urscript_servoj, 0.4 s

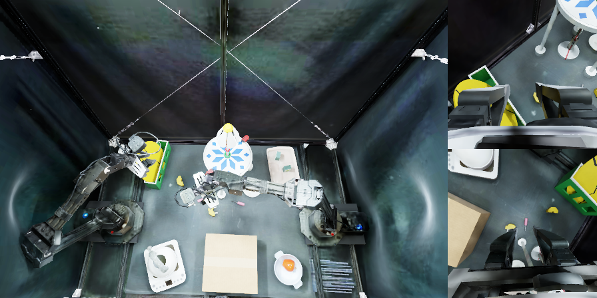R joints -12 28 -27 11 67 -44, 77 93 181, -10 38 -92, 87 48 10, 35. L joints 56 -45 36 -10 53 13, 211 295 286, 49 -50 -71, -71 -70 1, 31. Camera -204 -2 1250, 43 0 -90, 1 -100 1
servoj([-0.2089, 0.4815, -0.4638, 0.1944, 1.1772, -0.7603]) # right
rq_move(123) # right
servoj([0.9780, -0.7803, 0.6330, -0.1670, 0.9284, 0.2213]) # left
rq_move(136) # left

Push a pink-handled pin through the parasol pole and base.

servoj([-0.1744, 0.7089, -0.7020, 0.0814, 1.3237, -0.6578]) # right
rq_move(124) # right
servoj([0.9787, -0.7529, 0.6188, -0.1652, 0.9427, 0.2193]) # left
rq_move(133) # left
